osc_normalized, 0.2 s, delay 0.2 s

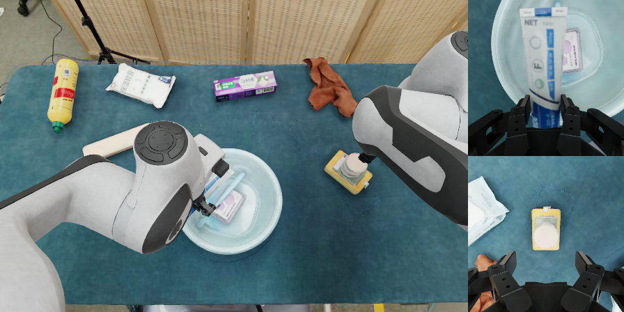R 553 -301 197, 0 0 -100, -79 62 0, 75. L 404 100 152, 1 0 -100, -58 -81 0, 37. Camera 244 -9 852, 37 3 -93, 9 -100 0

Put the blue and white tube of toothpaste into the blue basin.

[0.000, 0.000, 0.000, 0.000, 0.000, 0.000, -0.77, 0.022, -0.135, -0.094, 0.000, 0.000, 0.000, 0.99]
